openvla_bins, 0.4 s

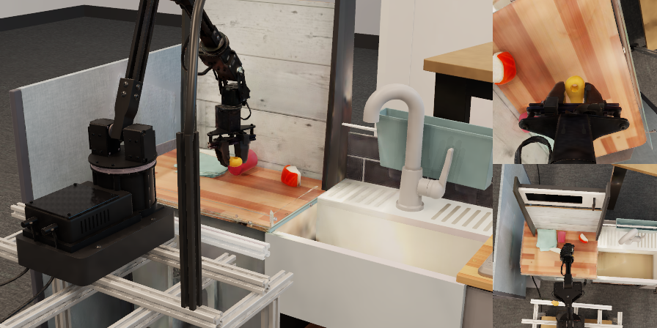R -27 -13 1454, 0 94 33, -84 18 -52, 25. Camera 534, 0 -94 -33

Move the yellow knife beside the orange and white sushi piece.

126 128 129 127 128 128 0
